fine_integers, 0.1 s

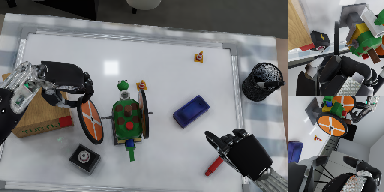R 358 -113 181, 55 79 -26, -7 35 93, 27, tips 16 20 147, -1 70 141, -6 41 89, -15 37 86, -37 37 81. L 407 192 140, -53 -51 -68, 38 -86 35, 6, tips 38 31 132, 52 63 120, 45 47 85, 53 47 79, 68 35 63. Camera 133 65 881, 39 -3 -92, 12 -99 8
35764,-11303,18134,3743,21222,14988,2746,1621,2044,14690,-143,6972,14093,-605,4053,8860,-1537,3735,8630,-3683,3673,8112,40721,19211,14041,24871,3412,-8838,644,3800,3094,13248,5248,6281,12047,4456,4675,8461,5325,4691,7934,6767,3516,6255

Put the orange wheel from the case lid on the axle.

35793,-11319,18146,3727,21218,14982,3150,1622,2053,14689,-140,6950,14086,-605,4053,8860,-1537,3735,8630,-3683,3674,8112,41262,18023,14487,26247,3695,-9307,0,3795,3099,13248,5287,6359,12089,4456,4675,8461,5325,4691,7933,6767,3516,6255
